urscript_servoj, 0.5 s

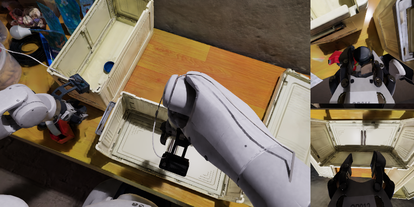R joints 53 -99 -53 -91 -83 -40 -59, 325 -8 281, -19 -3 -98, -2 100 -2, 55. L joints 38 7 -16 -127 1 5 -48, 326 348 182, 33 -19 -93, -38 -92 5, 52. Camera 182 6 938, 33 12 -93, 35 -94 0
servoj([0.9246, -1.7216, -0.9257, -1.5954, -1.4533, -0.7048, -1.0286]) # right
rq_move(144) # right
servoj([0.6560, 0.1211, -0.2796, -2.2169, 0.0234, 0.0900, -0.8336]) # left
rq_move(151) # left

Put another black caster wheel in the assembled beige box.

rq_move(141) # right
servoj([0.5259, 0.0404, -0.4400, -2.1000, -0.0890, 0.0710, -1.0989]) # left
rq_move(233) # left
